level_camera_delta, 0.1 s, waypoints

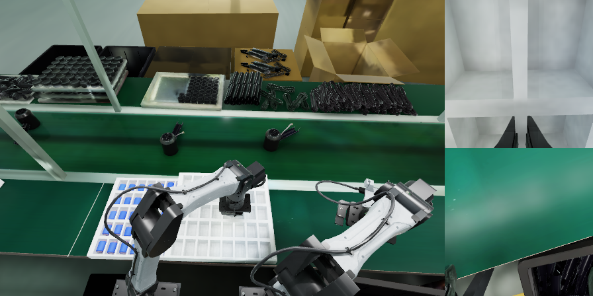R 387 640 253, 10 96 26, 93 1 -38, 97. L 39 754 336, -1 100 -1, 100 1 -3, 7. Camera 853, 0 76 65, 100 0 0

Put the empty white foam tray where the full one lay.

R499501500501501499501 L426506509500503501493
